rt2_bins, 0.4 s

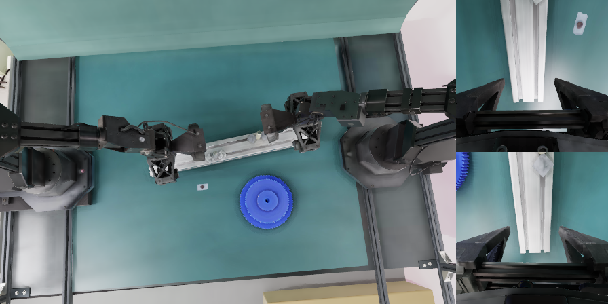R 71 -224 71, 1 7 -100, 99 12 2, 73. L 14 130 67, 0 -7 -100, -99 -14 1, 73. Camera -172 -28 989, 21 -1 -98, -7 -100 -1

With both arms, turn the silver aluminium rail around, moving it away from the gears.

0 128 128 123 128 128 129 0 128 128 122 133 129 129 2
